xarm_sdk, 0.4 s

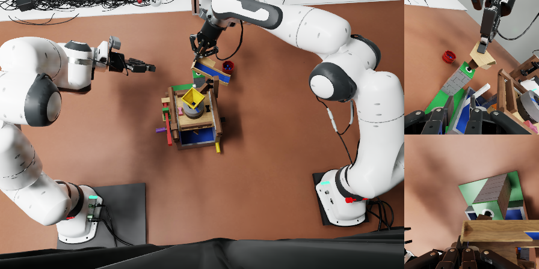R 528 20 214, -36 49 -80, -32 -87 -39, 4. L 505 205 201, 1 -92 -39, -74 -26 61, 27. Camera -165 28 1171, 35 -1 -94, -6 -100 -1
right.set_servo_cartesian([528.1, 19.7, 214.0, -154.2, 27.9, -7.2])
right.set_gripper_position(39)
left.set_servo_cartesian([505.1, 205.1, 201.4, 122.3, -43.5, -23.1])
left.set_gripper_position(258)

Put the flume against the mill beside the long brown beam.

right.set_servo_cartesian([527.6, 20.5, 199.9, -154.1, 28.0, -7.2])
right.set_gripper_position(2)
left.set_servo_cartesian([505.0, 205.1, 201.4, 122.2, -43.5, -23.0])
left.set_gripper_position(256)
